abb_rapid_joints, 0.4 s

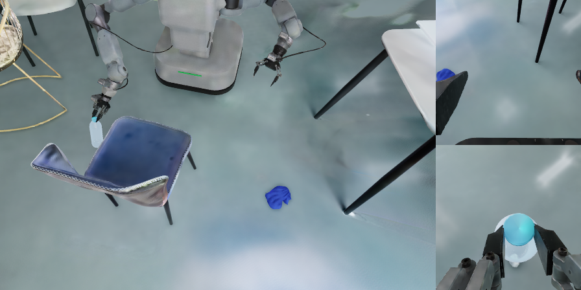R joints -45 32 -19 98 84 -2 53, 546 -419 250, 71 -33 -62, -41 -91 2, 29. L joints 133 -50 -110 -122 -52 33 51, 304 451 530, 76 -32 -57, -39 -92 0, 101. Camera 1358 371 1610, -51 -5 -86, -19 98 6
T_ROB_R: MoveAbsJ [-45.0,31.9,-18.9,98.4,84.4,-2.1,52.5], vmax, fine, tool0;
T_ROB_R: g_MoveTo 29.4;
T_ROB_L: MoveAbsJ [133.4,-50.5,-110.0,-121.8,-52.0,33.4,51.3], vmax, fine, tool0;
T_ROB_L: g_MoveTo 101.4;

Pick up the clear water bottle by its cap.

T_ROB_R: MoveAbsJ [-40.9,35.4,-18.8,110.0,92.6,-13.5,65.2], vmax, fine, tool0;
T_ROB_R: g_MoveTo 19.0;
